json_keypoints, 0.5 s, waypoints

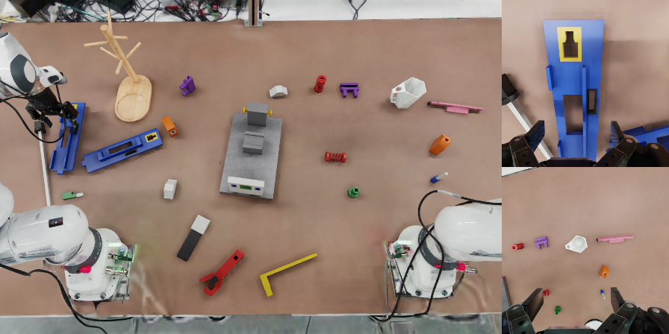R 540 -595 524, -4 -2 -100, -23 -97 3, 84. L 431 703 74, -25 -1 -97, 3 -100 0, 85. Camera -86 22 1039, 34 0 -94, -1 -100 0
{"right": {"points": [545.5, -592.5, 644.1, 552.2, -543.8, 522.9, 528.7, -645.5, 525.7]}, "left": {"points": [461.5, 704.1, 189.7, 432.4, 650.8, 73.7, 429.8, 755.5, 73.5]}}

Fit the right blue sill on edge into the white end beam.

{"left": {"points": [457.3, 710.3, 154.4, 429.1, 654.9, 39.2, 425.7, 759.6, 37.3]}}
